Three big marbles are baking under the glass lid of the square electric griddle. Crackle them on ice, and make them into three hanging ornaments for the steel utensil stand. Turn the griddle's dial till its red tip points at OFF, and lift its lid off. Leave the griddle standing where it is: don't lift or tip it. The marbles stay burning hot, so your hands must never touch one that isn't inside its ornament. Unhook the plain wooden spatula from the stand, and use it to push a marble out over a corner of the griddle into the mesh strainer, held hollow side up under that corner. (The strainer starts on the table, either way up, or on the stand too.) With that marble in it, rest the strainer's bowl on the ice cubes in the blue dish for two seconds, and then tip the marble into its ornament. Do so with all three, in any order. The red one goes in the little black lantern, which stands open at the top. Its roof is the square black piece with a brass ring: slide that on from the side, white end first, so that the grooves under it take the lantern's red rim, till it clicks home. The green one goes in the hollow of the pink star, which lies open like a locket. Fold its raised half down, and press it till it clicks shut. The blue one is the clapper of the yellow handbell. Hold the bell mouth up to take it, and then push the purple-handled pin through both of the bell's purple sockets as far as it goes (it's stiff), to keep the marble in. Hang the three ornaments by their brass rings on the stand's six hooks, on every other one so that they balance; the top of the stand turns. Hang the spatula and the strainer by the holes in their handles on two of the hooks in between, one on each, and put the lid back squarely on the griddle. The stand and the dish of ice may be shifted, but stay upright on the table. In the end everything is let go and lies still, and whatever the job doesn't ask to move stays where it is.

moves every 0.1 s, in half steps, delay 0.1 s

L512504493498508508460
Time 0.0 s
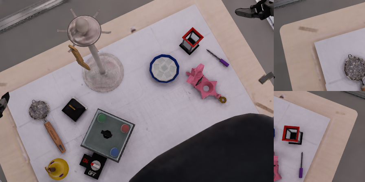C577 R573709364438558553563497577121e620694255 L388738298483559579598502519121e445696183

L525508485495518515460
L536514480492526521460
L539514479493528523460
L541514479493528523460
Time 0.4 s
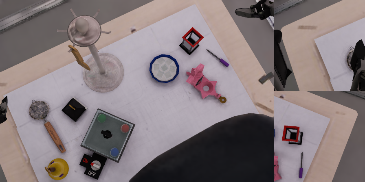C577 R573709364438558553563497577121e620694255 L393739295488560579599516504063e444696178

L542514478492528523468
L543512480492530523484
L543510480492530523494
L543510480492530521500
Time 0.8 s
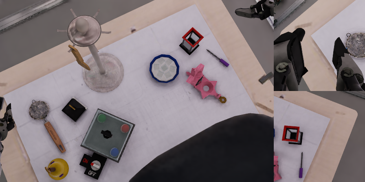C577 R573709364438558553563497577121e620694255 L401741291494562578593531482031e441693171

L544510481492530521500
L545510479490530522500
L550508479490530522500
L550508477492530521500
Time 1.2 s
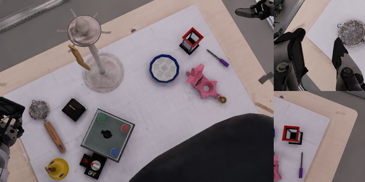C577 R573709364438558553563497577121e620694255 L409743288499566575583542464031e438690167

L553510476491530520500
L553510472491532520500
L554508475491532520500e468470478
L555512468489530519500
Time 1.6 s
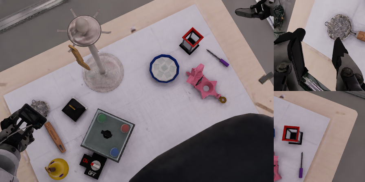C577 R573709364438558553563497577121e620694255 L420745282505572570564551443031e434686162

L557512467491532520500
L557512463491532520500
L559514459490532517500
L563516457490532517500
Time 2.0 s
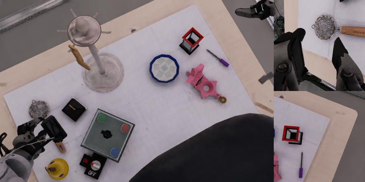C577 R573709364438558553563497577121e620694255 L431747275509577563542554427031e429680158

L562516452490532517500e471464486
L541510469494520508500e475470493
L535512468495520511500
L543514461495524515500
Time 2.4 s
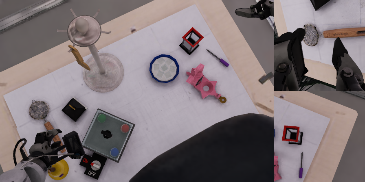C577 R573709364438558553563497577121e620694255 L439749268511581557523554419031e425675156

L543512465494520508500
L540516462494520508500
L544520454494526513500
L545520457494522508500
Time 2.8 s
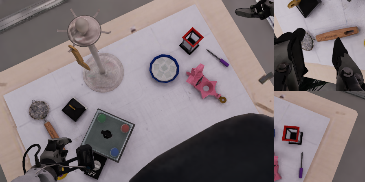C577 R573709364438558553563497577121e620694255 L447753260513584552505552415031e423672155

L541520455494520508500e485480499
L542524449493524510500e485480499
L538522456494522508500
L532522464495520506500
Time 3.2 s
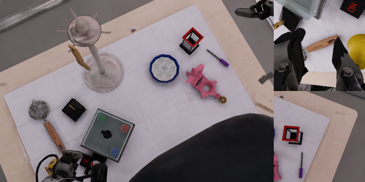C577 R573709364438558553563497577121e620694255 L455757251515587546489548413031e421669154

L529522467497520507500
L526520468497518507500
L523516475497514505500
L514510484497508501500
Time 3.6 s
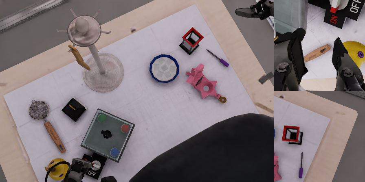C577 R573709364438558553563497577121e620694255 L459761245515589543476545414031e421668154

L511510490497508501500
L507514494498510504500
L510514494498510504500
L509514495498510504500
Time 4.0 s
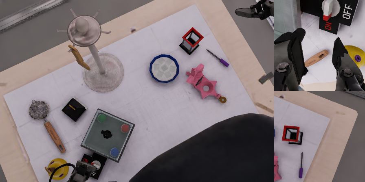C577 R573709364438558553563497577121e620694255 L461763243516590540470543415031e420669155

L509514495498510504500e493500514
L507514494498508504500e493500514
L504508497499506502500
L501504498
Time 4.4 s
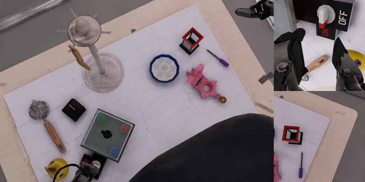C577 R573709364438558553563497577121e620694255 L463766242517591538464542417031e420669157

hold
hold
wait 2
L503518508
L504536515
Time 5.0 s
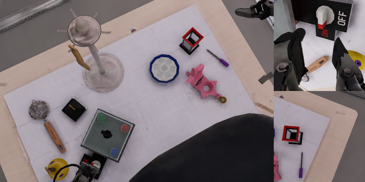C577 R573709364438558553563497577121e620694255 L462767243516591538464542417031e420671158

L509540518
L508534517
L507528514
L503516508
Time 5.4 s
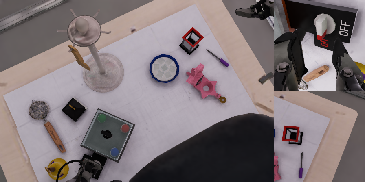C577 R573709364438558553563497577121e620694255 L464774246517591538464542417031e423675161

L504512506
L506512507
L507514508
L506514507
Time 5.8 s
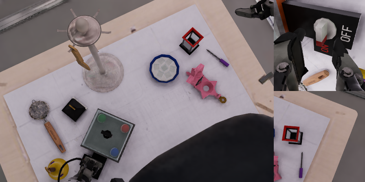C577 R573709364438558553563497577121e620694255 L464777247517591538464542417031e424677162

L505512509
L503512508
L504508506
L504504502
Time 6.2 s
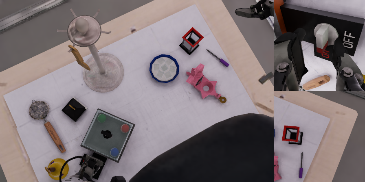C577 R573709364438558553563497577121e620694255 L464779248516591538464542417031e425679163

L504500502
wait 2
L502500501500500500494
L502500501500500500494
L502500501500500500488
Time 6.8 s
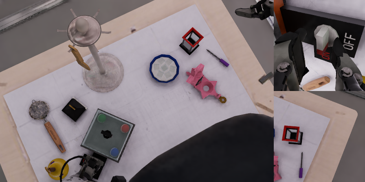C577 R573709364438558553563497577121e620694255 L465779248517591538464542417026e425679164

L500500500500500500488
L500500500500500500488
L500500500500500500491
L499500502502500501493
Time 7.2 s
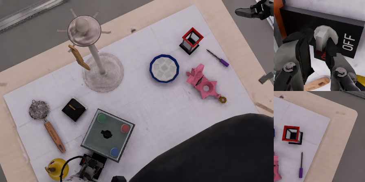C577 R573709364438558553563497577121e620694255 L465780248517591538464541416011e425679164

L501498503502500501494
L501498503502500501495
L500498504502500501495
L500498504500500500504
hold
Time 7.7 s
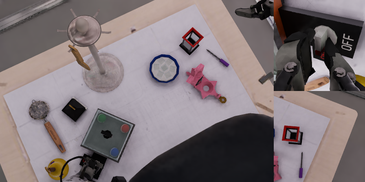C577 R573709364438558553563497577121e620694255 L465780248516591538463541417011e425679164

L501498503
hold
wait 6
L501498503496466485500
L501498503490432471500
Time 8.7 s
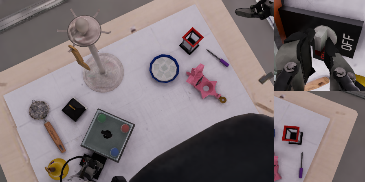C577 R573709364438558553563497577121e620694255 L465780248516591538473541413011e428681162

L501500503488420465500
L501500503486420465500
L502500501486420465500
L502500501486420465500
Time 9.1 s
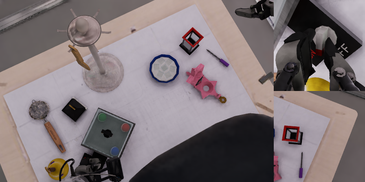C577 R573709364438558553563497577121e620694255 L465779248517591538535531411010e439686155

L502500501486420465500
L502502501486420465500
L500502500488420465500
L500500500486420465500
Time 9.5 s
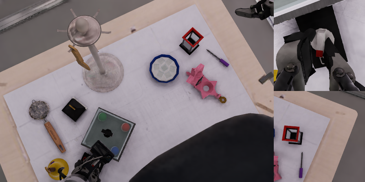C577 R573709364438558553563497577121e620694255 L465779249517591539583508445009e453691151

L499500497492454481500
L498500499498486495504
L500500500500500500500
hold
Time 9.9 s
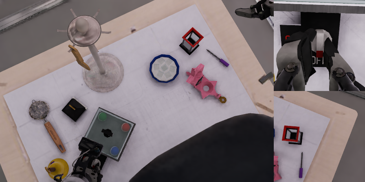C577 R573709364438558553563497577121e620694255 L465779249517591539593498463009e460693150

hold
hold
L500500500500500500522
L500500500500500500522
L500500500500500500516
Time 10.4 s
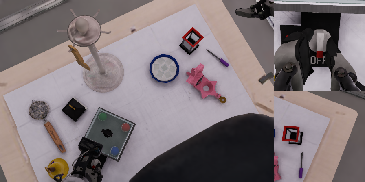C577 R573709364438558553563497577121e620694255 L465779249517591539593498463027e460693150

hold
hold
hold
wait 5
R478504490502486496460 L496478489
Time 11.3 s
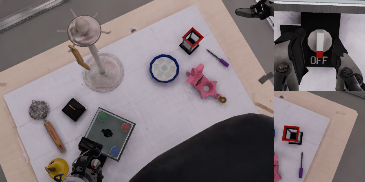C577 R573709364438558553563497577121e620694256 L465779249517591539593498463030e460693149

R458508480503474495460 L492456481
R448508475505466494460 L489444473
R446506474506464492470e535466525 L488442470
R448504475504466491482e542458529 L481440493501490498514
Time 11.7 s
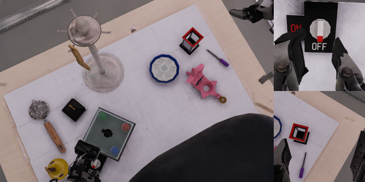C577 R563710360430558541545492589068e622692258 L463769245517590539593498463030e460690146

R458510476503468488492 L472442518500480496514
R468506483503476493500 L475454526502482496509
R467500485504478495500e525468523 L468468540499482497500
R465500481505476494500e529460527 L461478550495478496500
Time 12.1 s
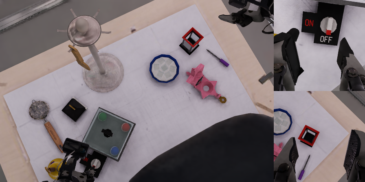C577 R554711355426560528526487596060e626686264 L458760249515591540597495475044e460691147

R469506481505476489500 L454480560497476496500
R464502478506474492500 L451488557495476497500
R457498478508472493500e509470533 L448494555492474498500
R462498482505478494500e518458533 L455496548494478499500
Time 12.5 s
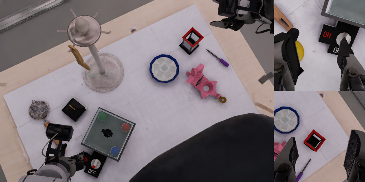C577 R546712350425563517507482598060e629680269 L448757260509592537599493493044e460696159

R465500477507476490500 L454500545494478499500
R456500471510470489500 L447506546490472498500
R466498479506476492500e511448538 L459504536492480498500
R465496477507476490500e505448542 L462508533491478500500e472500549
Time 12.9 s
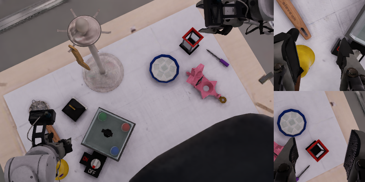C577 R538712344426567506488478597060e631672276 L439758268505594533599492509044e458699171

R455496470510470489500 L453518533487472500500e468498558
R465494477508478493500 L468512525491484500500
R465492477508480493500 L473512520492484498500
R452494466511474492500e483460541 L468522520487474498500
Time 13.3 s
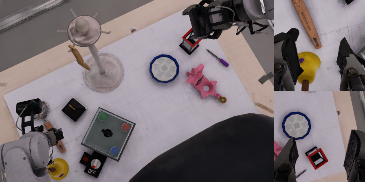C577 R531712339430571498472475593060e629664284 L432761272500596527596493525044e454699180

R458492471507478494500 L473516520491480500500
R463492476509478491500 L480518519491482500500e478492536
R452496466511474490500 L476528513487476500500e476490542
R452494466510476494500 L479524512488482501500
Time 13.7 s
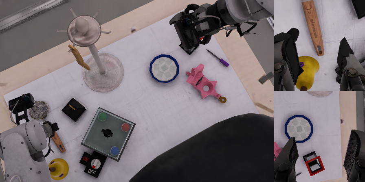C577 R522712332436576491455472584060e626659290 L427765276496598518591495542044e452699189

R451492464509478495500 L486524511490484502500
R449496458511476492500 L492530507490482502500
R450496456509476491500e462476533 L495526506491484500500
R449498458509478491500 L498514504496492500500
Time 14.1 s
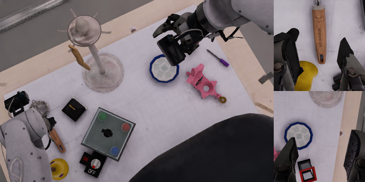C577 R513711324442580485440470575060e619656296 L424770278494599511585499553044e451698195

R446500455511478490500 L499504502e484494501
R443500447511476492500 Le482494496
R444504445509476491500e446480530 L496502498
R446508446510478489500e442478530
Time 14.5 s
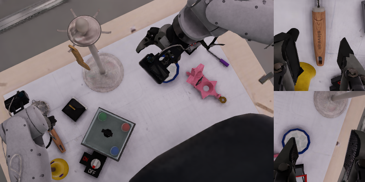C577 R503712315450585483428470563060e610654302 L424770278493599511584500554044e450697196

R447508444511478490500
R463504461507486494500
R466510460505488494500 Le484494497
R460518454510488489500e440474518 Le481494498
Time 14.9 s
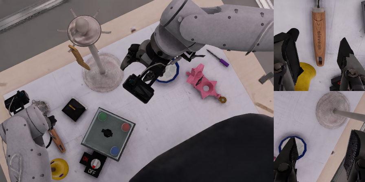C577 R495714307457589484420471553060e599651306 L425771278494599511584499554044e449697196

R450520441508484488500e426468520 L496500498
R469512463506488492500
R472518465506490492500
R468528456508490488500
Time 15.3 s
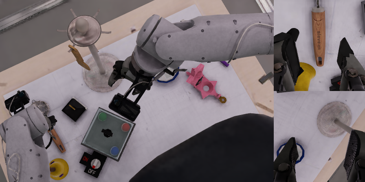C577 R488718299465592485415475546060e588648308 L424771278493599511584500554044e447696195

R461534442508488488500e419480504 Le484494497
R472522460506492492500e441472503 Le481492498
R479526466507494490500 L496500498
R474536461508496488500
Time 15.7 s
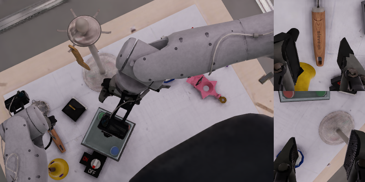C577 R482724291472595488411479540060e576646308 L424771278493599511584500554044e445695195

R471546444505492485500
R481534460502494490500
R484538464502498490500e446496488 Le485492499
R486548465504500486500e438500482 Le481492498
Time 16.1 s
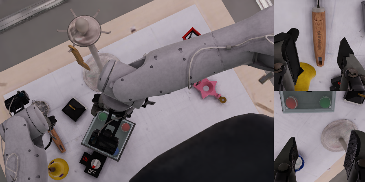C577 R478732282480597490409485538060e564648306 L425771278494599511584499554044e445695195

R486550460504498486500 L496498500
R487538467502498490500
R492536474501500489500
R494532484500502491500
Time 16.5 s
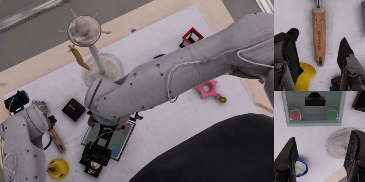C577 R476740276488599492407492537060e555649302 L424771278493599511584500554044e443694195

R497530488502502492500
R499524488501502494500e473498487 Le483492499
R497518488501502494500e475494488 Le480490500
R498514495 L496500498
